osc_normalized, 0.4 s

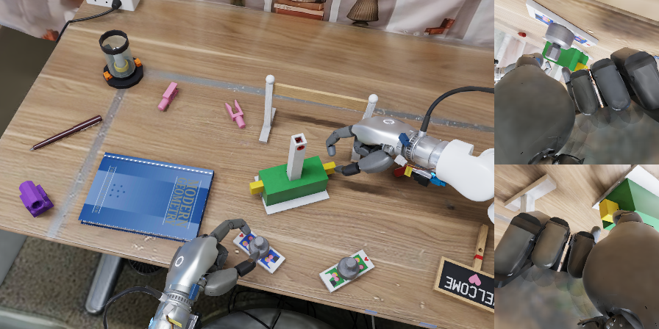R 566 -13 69, -16 48 -86, -92 -39 -5, 26, tips -43 -147 234, -40 -179 233, -11 -138 135, 9 -142 131, 21 -151 119. L 359 121 59, 50 -71 -49, 82 57 2, 34, tips -54 150 229, -53 193 229, -18 148 133, 0 151 127, 13 162 117. Camera 28 57 903, 51 11 -86, 20 -98 0

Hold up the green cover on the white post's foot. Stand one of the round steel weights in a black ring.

[-0.014, 0.032, -0.056, 0.000, 0.000, 0.000, 0.41, 0.000, 0.000, 0.000, 0.000, 0.000, 0.000, 0.000, 0.000, 0.000, 0.000, 0.000, 0.000, 0.000, 0.000, 0.000, 0.042, -0.056, -0.033, -0.002, 0.004, -0.001, 0.24, 0.000, 0.000, 0.000, 0.000, 0.000, 0.000, 0.000, 0.000, 0.000, 0.000, 0.000, 0.000, 0.000, 0.000, 0.000]
